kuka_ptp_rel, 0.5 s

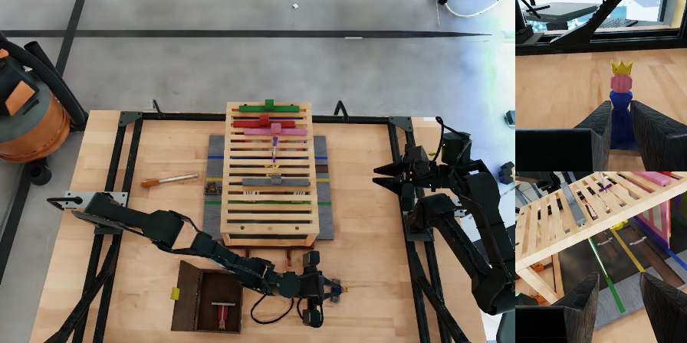R joints -75 19 29 -56 -57 -21, 72 -291 214, 18 91 -37, 90 -30 -31, 30. L joints -20 154 104 33 -19 -4, -193 -198 51, -2 -96 -26, -100 3 -2, 14. Camera -297 12 1047, 41 1 -91, 2 -100 0

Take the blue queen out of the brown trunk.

L: PTP_REL {A1 -0.09, A2 1.39, A3 0.15, A4 1.29, A5 -0.09, A6 -0.03}
L: GRIP(11.2)
